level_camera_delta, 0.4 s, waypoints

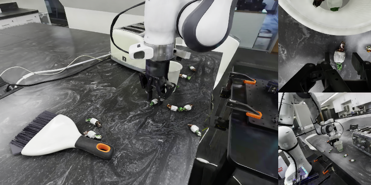R 57 366 457, 1 100 0, 73 -1 -68, 44. Camera 385, 0 59 81, 100 0 0

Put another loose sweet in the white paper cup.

R501502500500501500496
